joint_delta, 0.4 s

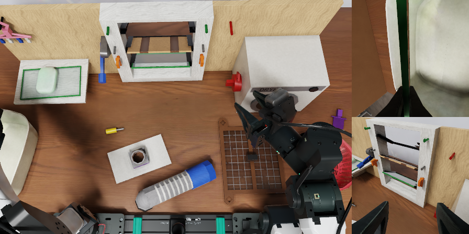R joints 3 36 34 -12 -30 -7, 263 -154 302, 82 54 -20, 55 -84 0, 48. L joints 44 77 58 -41 -20 57, 199 515 176, 12 57 -81, -11 -80 -58, 5. Camera 13 8 914, 33 0 -94, 0 -100 0

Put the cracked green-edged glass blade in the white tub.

R500500500500500500499 L498500499500484499495
